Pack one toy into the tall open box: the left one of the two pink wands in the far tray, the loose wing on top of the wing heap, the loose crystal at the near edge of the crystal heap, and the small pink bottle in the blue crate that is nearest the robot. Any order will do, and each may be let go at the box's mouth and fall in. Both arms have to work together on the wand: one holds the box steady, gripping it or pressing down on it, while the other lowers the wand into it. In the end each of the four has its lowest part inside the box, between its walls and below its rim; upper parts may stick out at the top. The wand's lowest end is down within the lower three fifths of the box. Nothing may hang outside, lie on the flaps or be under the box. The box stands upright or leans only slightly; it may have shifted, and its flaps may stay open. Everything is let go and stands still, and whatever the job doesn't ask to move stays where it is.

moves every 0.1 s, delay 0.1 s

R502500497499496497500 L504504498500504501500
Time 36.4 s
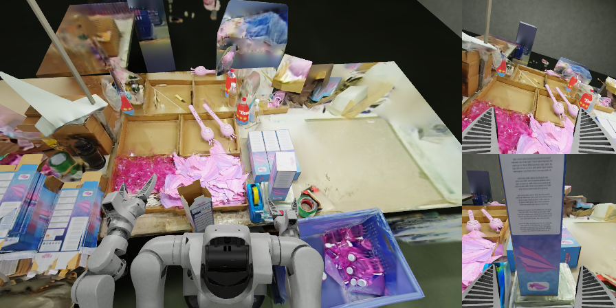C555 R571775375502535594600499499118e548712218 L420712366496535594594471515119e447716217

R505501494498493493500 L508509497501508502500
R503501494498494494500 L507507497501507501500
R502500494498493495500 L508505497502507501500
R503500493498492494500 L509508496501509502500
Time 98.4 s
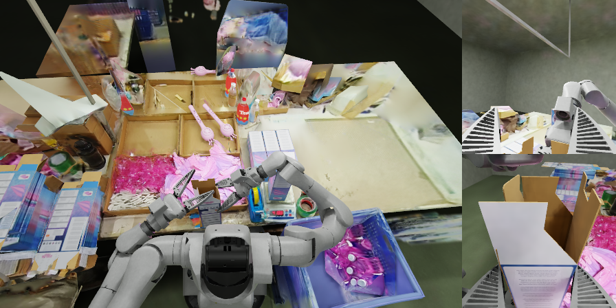C555 R490755363422558476470499595104e609744338 L483708365573481566566496425111e403702230

hold
hold
hold
hold
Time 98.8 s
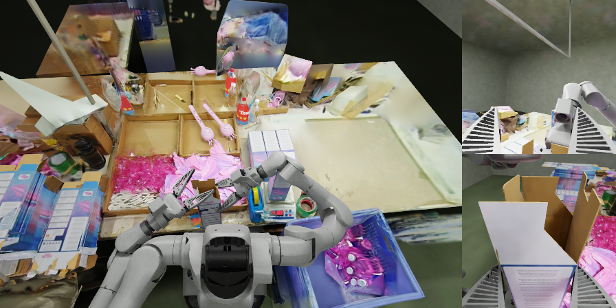C555 R490755363422558476470499595104e609744338 L483708365573481566566496425111e404702229

hold
L498500503500500499500e499504501
L492500510500497497500e498511503
L482503521499494494500e498520505
L473505531499491491500e497530508
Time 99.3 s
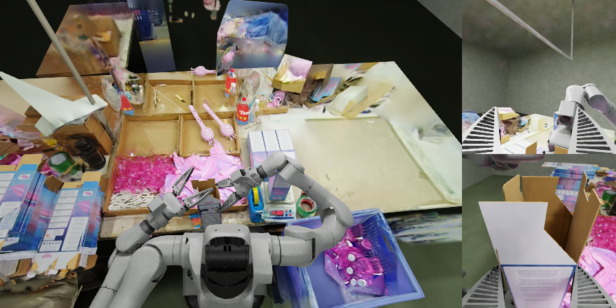C555 R490755363422558476470499595104e609744338 L480708369569478569569492428111e403707231

L466508539498489489500e496538513
L462512546497489488500e496544518
L461518552496489486500e496550524
L463525558494489485500e496553531
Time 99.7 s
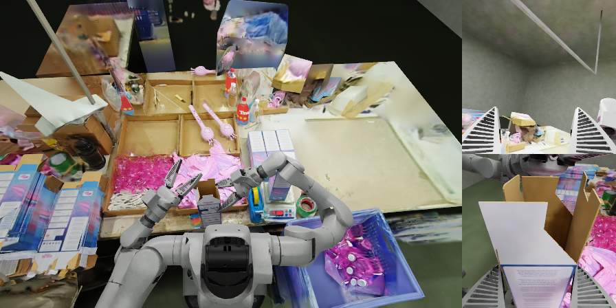C555 R490755363422558476470499595104e609744338 L465713386552470580576475441111e402723238

L468532563493489485500e496553539
L476538566491491486500e497552546
L486543569490493487500e497549553
L497548571488495489500e498544560
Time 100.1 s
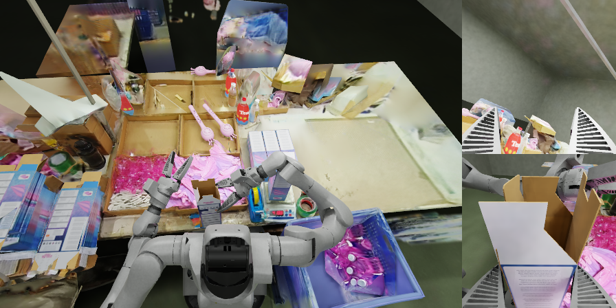C555 R490755363422558476470499595104e609744338 L455730413534473590575450456111e401742255

L507550572487496491500e498537564
L515551570487498494500e499530568
L521550567486499498500e499522569
L523549564486499501500e499514569
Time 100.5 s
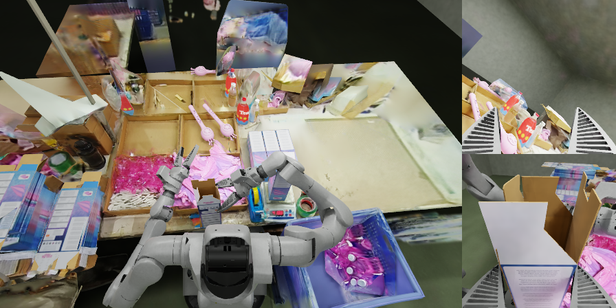C555 R490755363422558476470499595104e609744338 L461754440529490595570435472111e401755279

L522546559487499503500e500507567
L517542554488499506500e500501563
L512538548489499508500e500495558
L506533542490498509500e500491552
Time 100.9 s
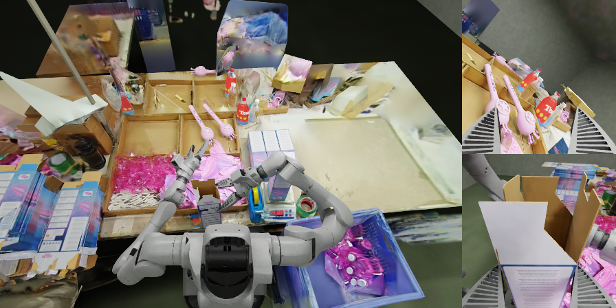C555 R490755363422558476470499595104e609744338 L470775460528511595574434485111e401758303

L499527536491498509500e500489545
L494521531493498509500e500488537
L492517525495497508500e500489530
L492512518496497506500e500491521
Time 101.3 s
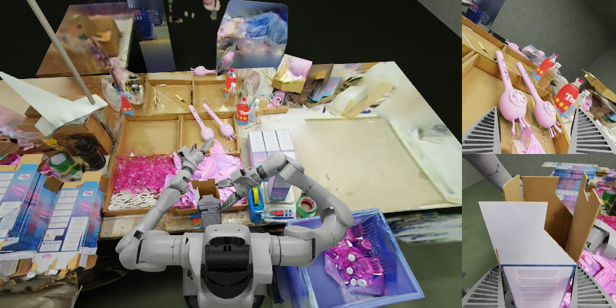C555 R490755363422558476470499595104e609744338 L470786472524525594582442495111e401754318

L492505511498498504500e500494512
L495502505e499497504
L497504501
L498504500
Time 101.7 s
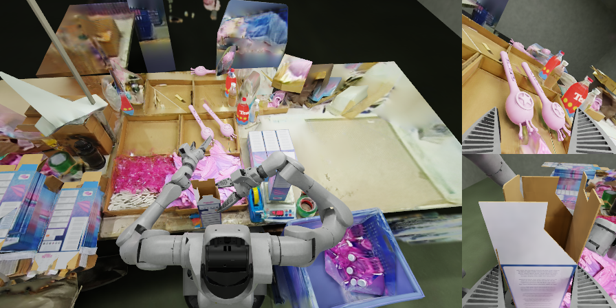C555 R490755363422558476470499595104e609744338 L469786475522527594583445497111e401753323

L498504500
L498503500
L498503500
L498503500
L499502500
hold
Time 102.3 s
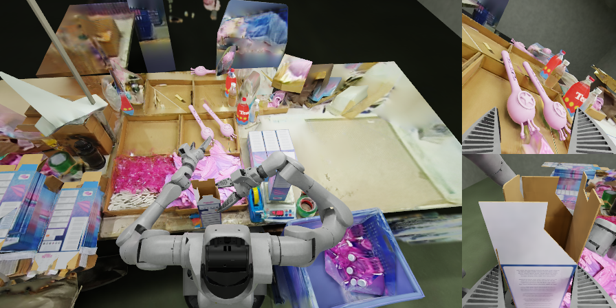C555 R490755363422558476470499595104e609744338 L468787475521528594583445497111e401753324

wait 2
L502507504498500501500e503500506
L506524515492498506500e512499523
L512536527486497513500e524496544
L515530534485497518500e533488558
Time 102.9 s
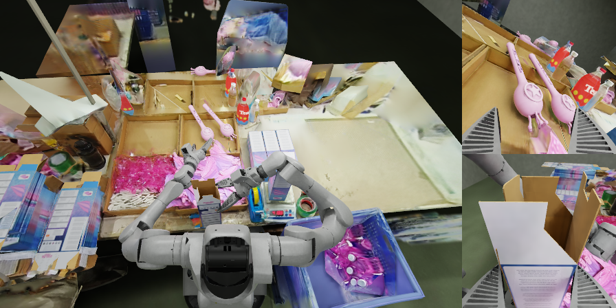C555 R490755363422558476470499595104e609744338 L470800478516541590589454506111e406751332

L513514534487498522500e536480561
L508498530491499521500e533476553
L505488522496499514500e522481535
L503489512499500506500e510490515
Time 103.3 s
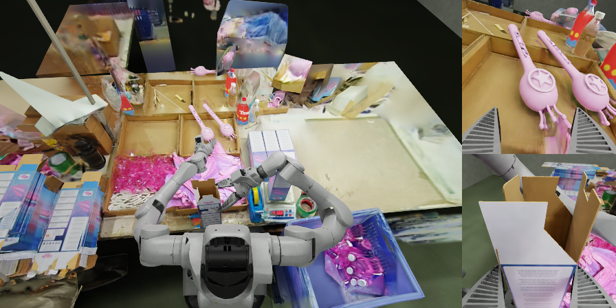C555 R490755363422558476470499595104e609744338 L472805488500557582597481514111e416746349

L502494504
L501498501
L501498501
L501498501
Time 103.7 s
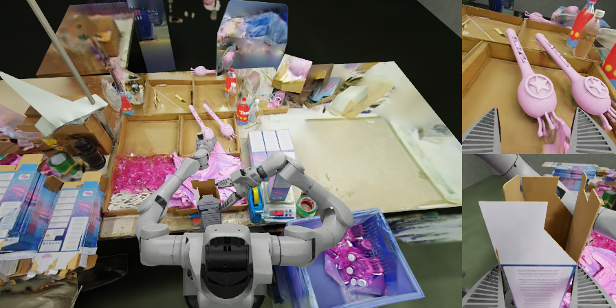C555 R490755363422558476470499595104e609744338 L473804489499557582598483513111e418744353

L501498501
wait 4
L500503505500499500493
L500507510500499500493
L501508512500499499494
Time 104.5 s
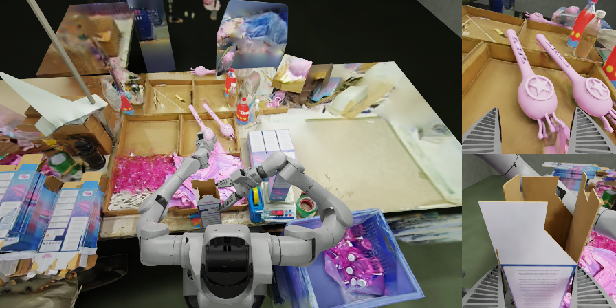C555 R490755363422558476470499595104e609744338 L473805491498557582598483514104e420744354

L501507513
L501507513
L501506512500499500500
L501506512
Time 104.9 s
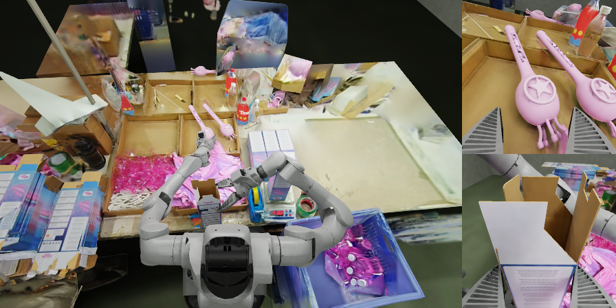C555 R490755363422558476470499595104e609744338 L472809496498558582597483515103e424742357

L502506513
L501506513501498500500
L501506513
L502507513
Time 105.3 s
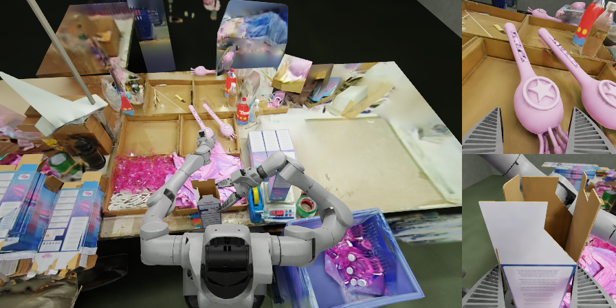C555 R490755363422558476470499595104e609744338 L473812501496558582597483516103e428740360

L501506513500499499500
L501503509
L502500506
L501500505
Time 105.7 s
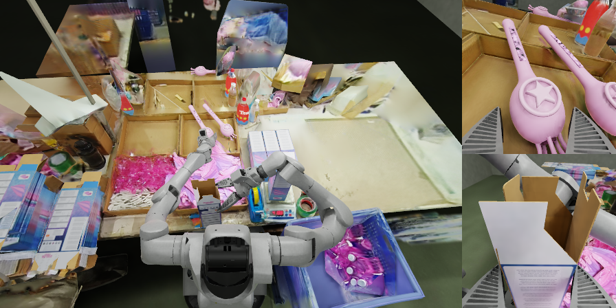C555 R490755363422558476470499595104e609744338 L473814504496558581597483517103e433738363

L500501505
L500501504
L500501504
L501500503501500500493
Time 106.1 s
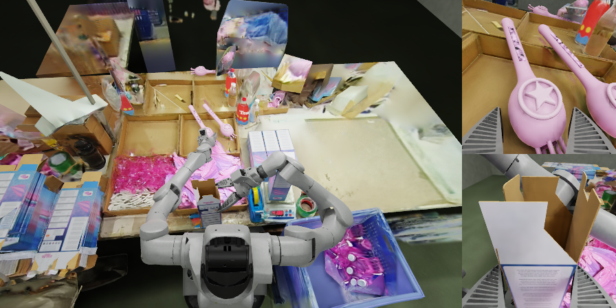C555 R490755363422558476470499595104e609744338 L472815505496558581597483517103e434737364

L501499502501500500493
L501499501500500500486
L500499501500500500486
L500499500500500500486
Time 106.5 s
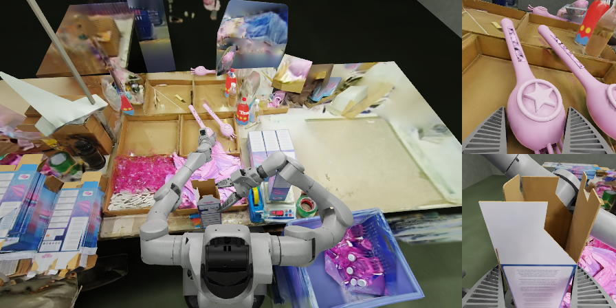C555 R490755363422558476470499595104e609744338 L473815506496558582597483517083e435737364

L500501499500500500486
L500501499500500500486
L500501500500500500486
L500501500500500500493
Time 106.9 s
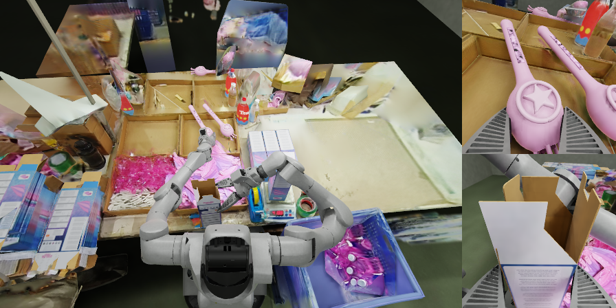C555 R490755363422558476470499595104e609744338 L473815506496558582597483517078e435737364

L500501500500500500493
L500494500500500500493
L500488500
L500484500
